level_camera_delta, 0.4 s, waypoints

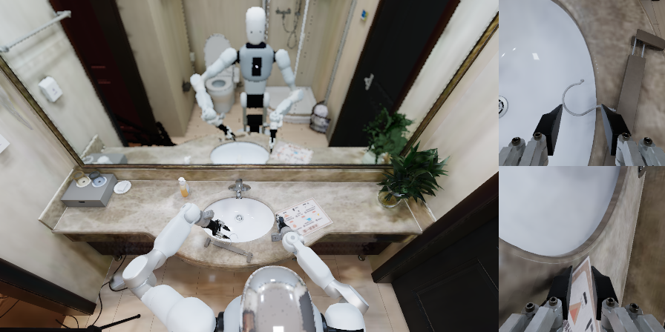R 182 1285 731, -14 57 81, -9 -82 56, 23. L -110 1248 595, 63 78 -2, -3 0 -100, 46. Camera 1302, 0 74 67, 100 -1 0

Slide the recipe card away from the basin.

R553503541500515500501 L500500500500500500501
